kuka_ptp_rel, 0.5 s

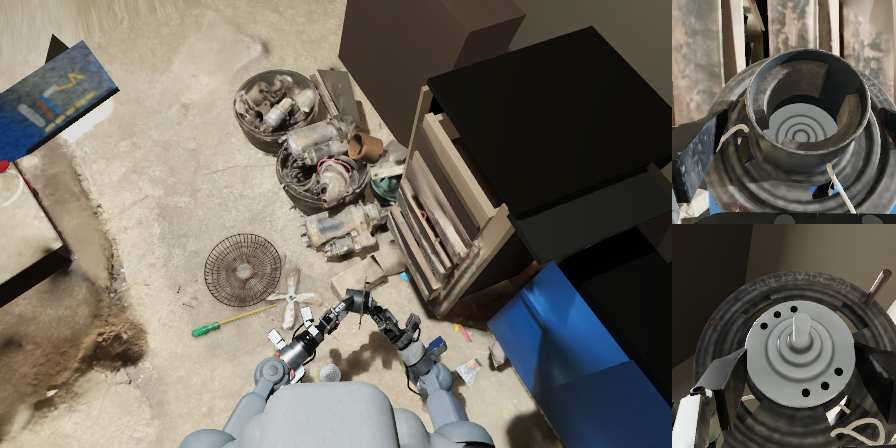R joints -81 73 21 79 69 -5 -67, 381 -98 341, 66 64 40, 59 -11 -80, 66. L joints 83 -70 -7 -104 -92 21 16, 389 -51 342, 65 -76 1, -2 -1 100, 94. Camera 56 -19 1521, 44 0 -90, -3 -100 -2

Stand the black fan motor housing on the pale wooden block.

R: PTP_REL {A1 0.00, A2 0.00, A3 0.03, A4 -0.05, A5 0.08, A6 -0.04, A7 -0.01}
R: GRIP(50.4)
L: PTP_REL {A1 -0.11, A2 -0.05, A3 0.19, A4 0.09, A5 -0.26, A6 -0.18, A7 -0.07}
L: GRIP(50.7)
